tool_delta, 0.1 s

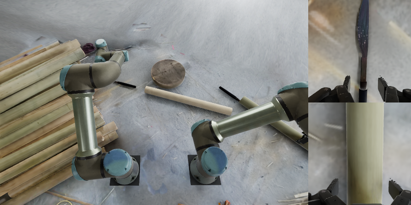R 962 1061 374, 0 100 0, 75 1 66, 88. L -384 1004 922, 0 100 -1, 32 1 95, 52. Camera 1107, -2 84 54, 100 2 0

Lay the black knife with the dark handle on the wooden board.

R500500500 L500500523500500500501
